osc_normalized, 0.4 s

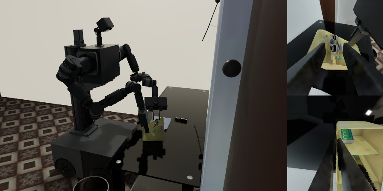R 453 -242 80, 20 8 -98, -33 94 0, 2. L 488 -151 139, 30 -79 -53, -94 -35 0, 33. Camera 850 -1415 775, -32 88 -34, 94 34 0

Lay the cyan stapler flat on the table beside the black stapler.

[0.000, 0.000, 0.000, 0.000, 0.000, 0.000, 1.00, 0.011, -0.007, -0.035, 0.000, 0.000, 0.000, 0.26]
